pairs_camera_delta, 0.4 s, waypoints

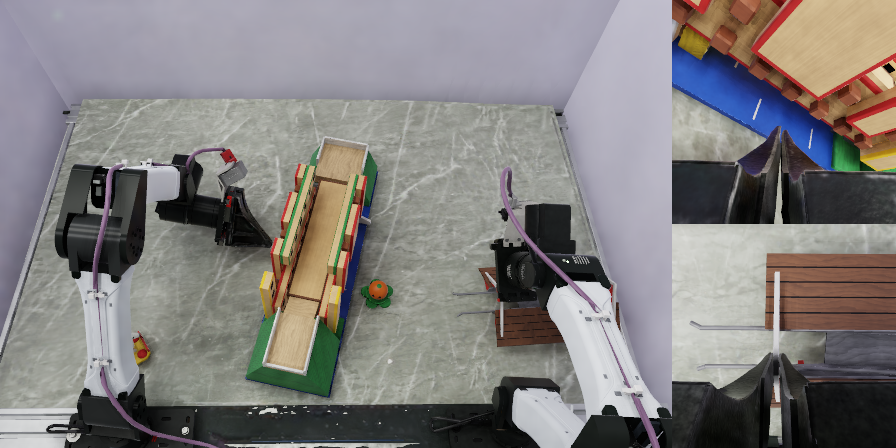R 286 111 963, -6 4 100, 100 -5 7, 4. L -131 29 1051, 98 17 10, 3 37 -93, 0. Camera 974, 3 -52 -85

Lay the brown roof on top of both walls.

R: position x=-49 y=-69 z=-129 rotation rx=-2.5 ry=-6.0 rz=-10.2 grip=-4 | L: position x=+0 y=+0 z=+0
